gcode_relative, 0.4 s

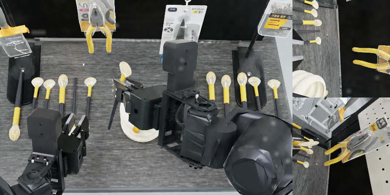R 509 70 237, 62 62 -48, 46 -78 -42, 7. L 479 164 132, 87 -16 -48, -14 -99 6, 20. Camera 153 29 875, 47 -1 -88, 3 -100 3

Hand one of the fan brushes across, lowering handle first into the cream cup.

T1 G91 G1 X33.3 Y-40.2 Z1.3 A-8.9 B-12.2 C-6.2 S0.0
T2 G91 G1 X42.5 Y1.7 Z-65.1 A4.9 B13.5 C8.2 S20.2
